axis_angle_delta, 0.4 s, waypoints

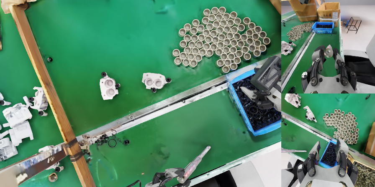R 453 -137 220, 55 33 -77, 52 -85 1, 52. L 249 105 132, 21 -96 -21, -98 -21 0, 24. Camera 488 143 820, 5 0 -100, -33 -94 -1

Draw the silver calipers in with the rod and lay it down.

right position: 0.0 0.0 0.0; rotation: -0.31 -0.07 0.95 0.1; gripper: 5.2
left position: -0.7 2.4 -4.1; rotation: 0.98 0.21 -0.02 13.7; gripper: 0.0
